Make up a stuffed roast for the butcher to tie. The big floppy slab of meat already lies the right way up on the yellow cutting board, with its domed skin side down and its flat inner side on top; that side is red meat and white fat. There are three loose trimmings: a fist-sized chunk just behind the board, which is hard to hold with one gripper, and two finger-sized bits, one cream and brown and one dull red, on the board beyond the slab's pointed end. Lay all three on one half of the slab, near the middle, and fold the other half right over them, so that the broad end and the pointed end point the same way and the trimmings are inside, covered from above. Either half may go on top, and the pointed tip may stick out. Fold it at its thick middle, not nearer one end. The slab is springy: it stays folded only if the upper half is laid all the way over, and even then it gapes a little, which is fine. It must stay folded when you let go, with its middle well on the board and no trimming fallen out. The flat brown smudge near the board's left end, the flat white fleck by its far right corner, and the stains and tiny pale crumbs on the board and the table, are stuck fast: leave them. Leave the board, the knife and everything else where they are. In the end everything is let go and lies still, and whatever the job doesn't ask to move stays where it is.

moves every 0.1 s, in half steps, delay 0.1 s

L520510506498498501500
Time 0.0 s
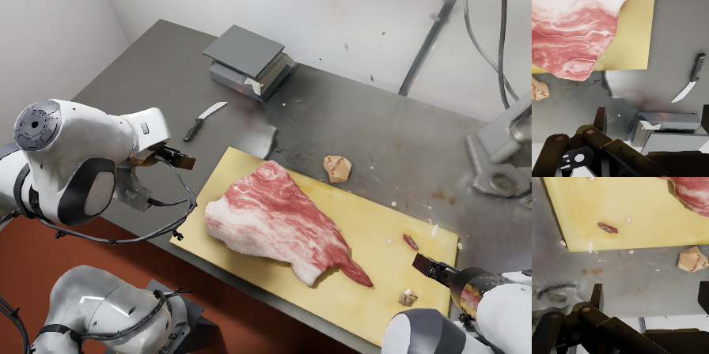C561 R589650275521588543411499545087e508606148 L447650343520588544410500543088e392608204

L541520512
L578536525496494502500
L594544531496490502500
L607550535495490503500
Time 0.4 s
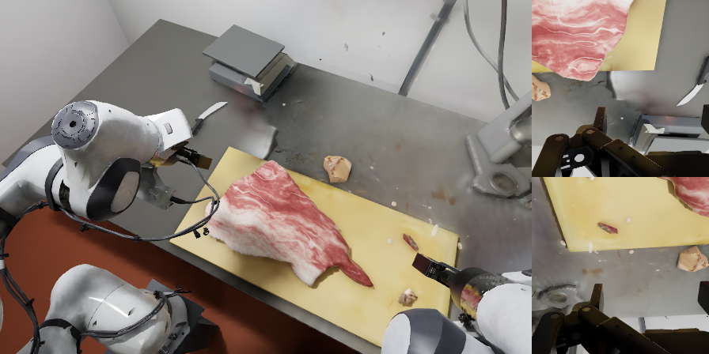C561 R589650275521588543411499545087e508606148 L457655346518589543408500540088e395601210

L610548536495490503500
L610550536495492503500
L612550535495492503500
L609550535495490503500
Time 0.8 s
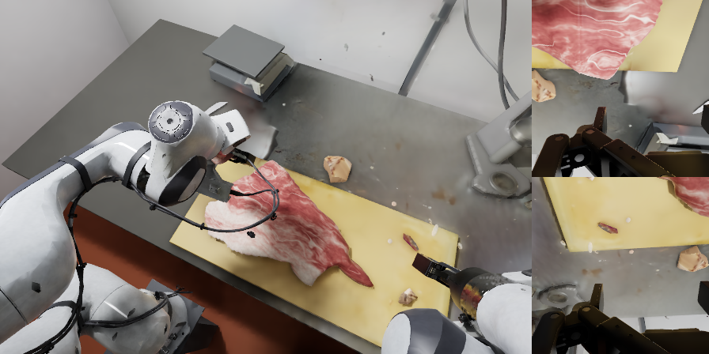C561 R589650275521588543411499545087e508606148 L480667353514591540406499534088e408587229

L608548537495490503500
L608550537495490504500
L608550537495490504500
L611550538495490504500
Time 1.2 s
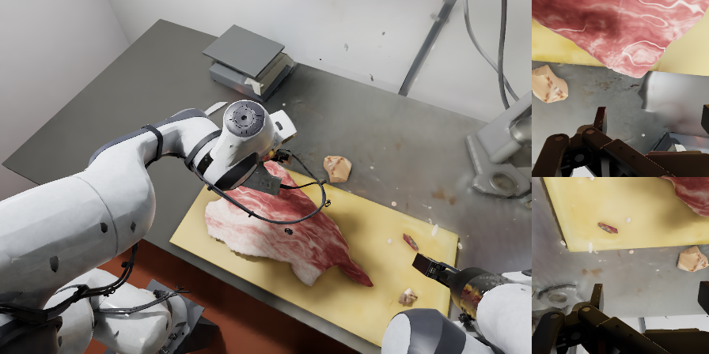C561 R589650275521588543411499545087e508606148 L504678360510593536404499528088e425581251

L611548538495490503500
L607552538495490504500
L607554538495490504500
L607560534495490504500
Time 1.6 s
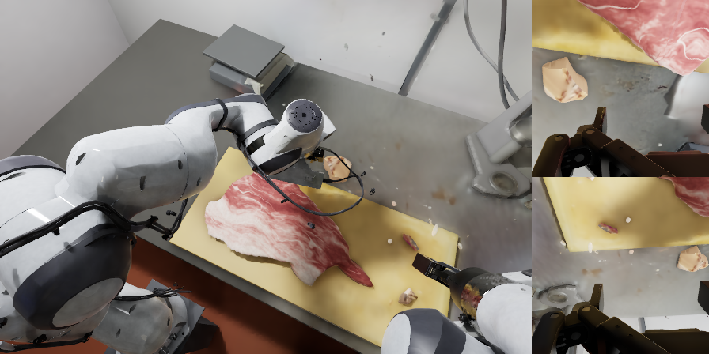C561 R589650275521588543411499545087e508606148 L527690367505594533402498521088e439584275

L605562534495490503500
L600568534495490504500
L597570536497492504500
L594576535497492504500
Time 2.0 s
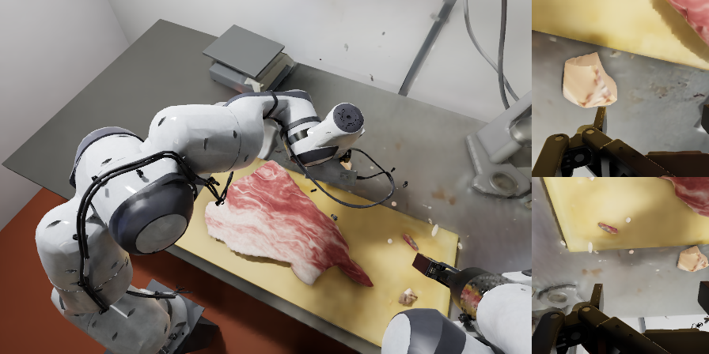C561 R589650275521588543411499545087e508606148 L548704373501596529401497514088e453597296

L591580534497492504500
L581574530497492504500
L576566526496494502500
L551542520
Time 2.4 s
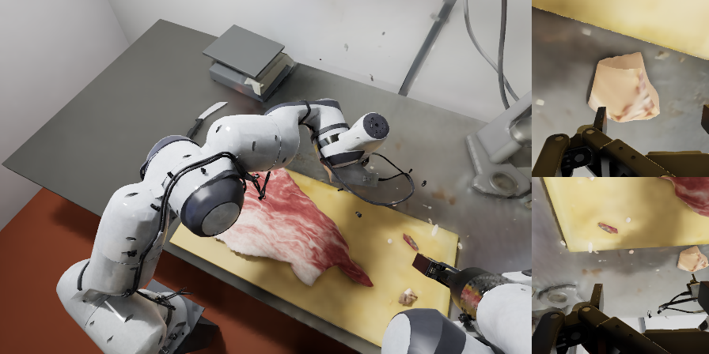C561 R589650275521588543411499545087e508606148 L567721378499596526401496509088e468616306

L535528517499496503500
L515510508
L507502501
hold
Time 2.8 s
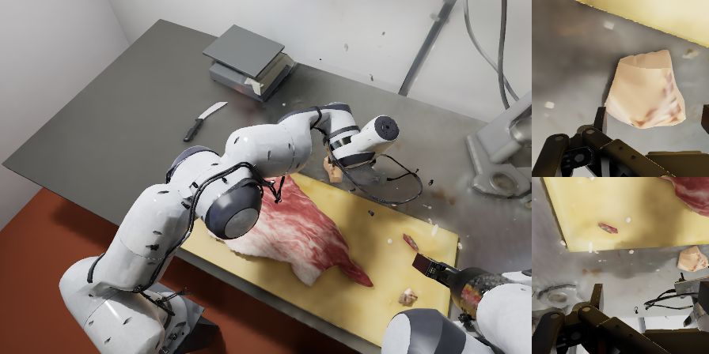C561 R589650275521588543411499545087e508606148 L573727381497597526400495507088e475626308

hold
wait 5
L496520495491500500500
L494540492485500501500
L494562492478498500500
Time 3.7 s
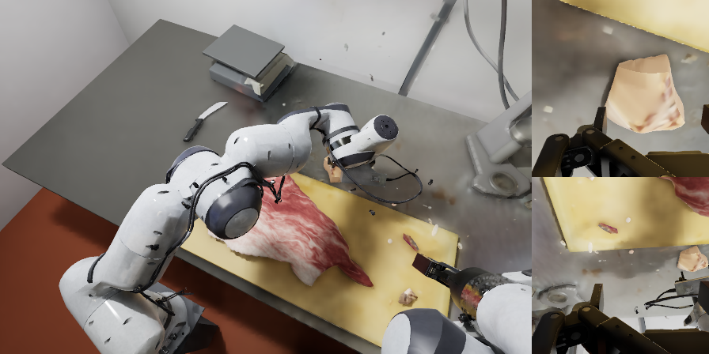C561 R589650275521588543411499545087e508606148 L572729380496597522400495507088e475628309

L498568490476498500500
L500556496485500501500
L503542505
L505532506
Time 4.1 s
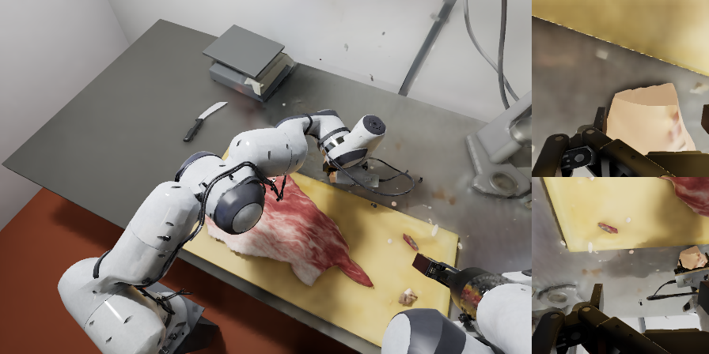C561 R589650275521588543411499545087e508606148 L571742378496600509400495507088e476637313

L502534510
L503528507
L503518505
L503510505
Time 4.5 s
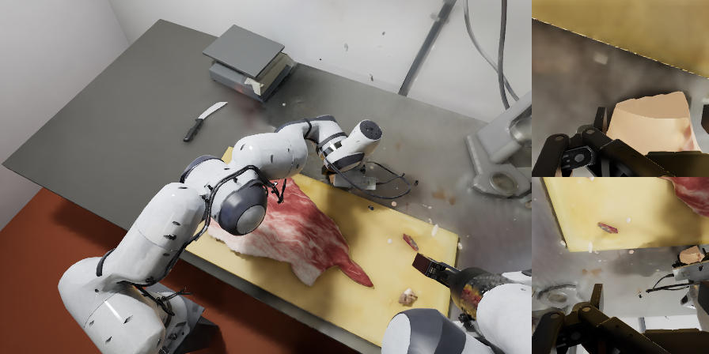C561 R589650275521588543411499545087e508606148 L571748379496600509400495507088e477641314

L503512505
L502512504500500500460
L504506503500500500460
L502500504502500499460
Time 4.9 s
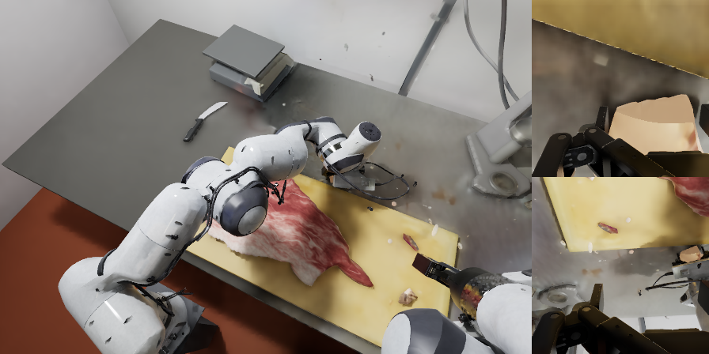C561 R589650275521588543411499545087e508606148 L571750379496600509400495507081e478643314

L501502502500500500460
L500504500500500500460
L500504500500500500460
L500504500500500500460
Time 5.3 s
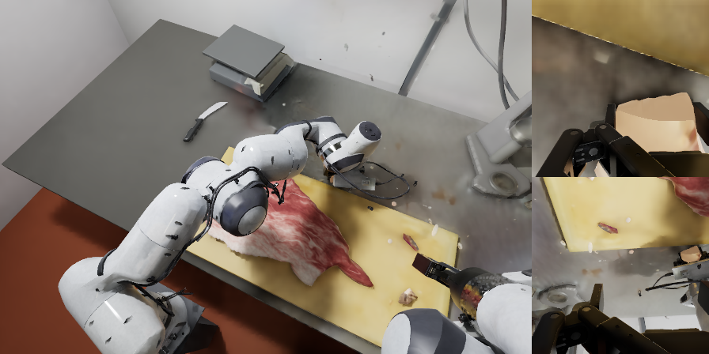C561 R589650275521588543411499545087e508606148 L571750380496600509400496507072e478642314

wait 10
L499480498
L497456499
L494412496
L491386495
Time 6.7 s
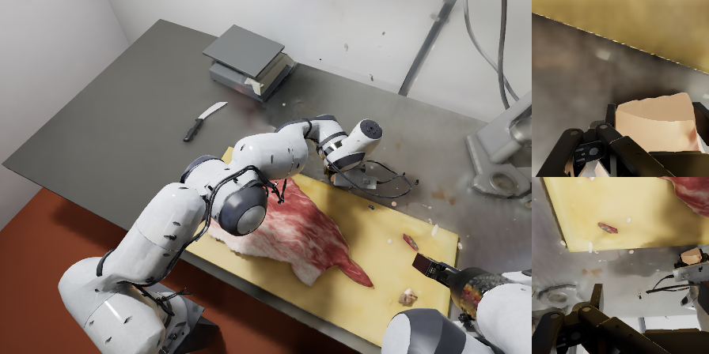C561 R589650275521588543411499545087e508606148 L571745380496599510400496507072e477639313

L488380493
L487388491
L465400481499502498490
L443406474
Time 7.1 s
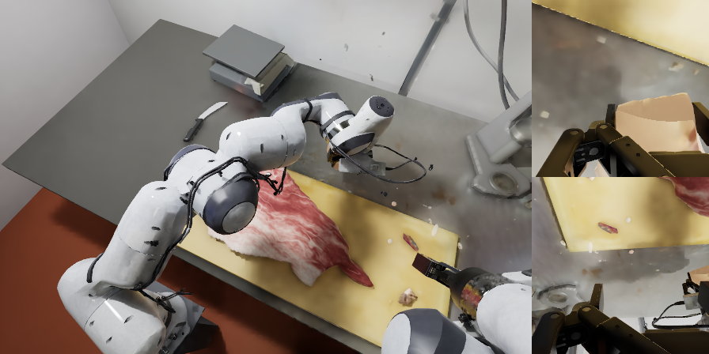C561 R589650275521588543411499545087e508606148 L569721379496599510400496507072e472625310

L407440458501508493490
L390468450501512488490
L375494442500512487490
L373492443501510488490
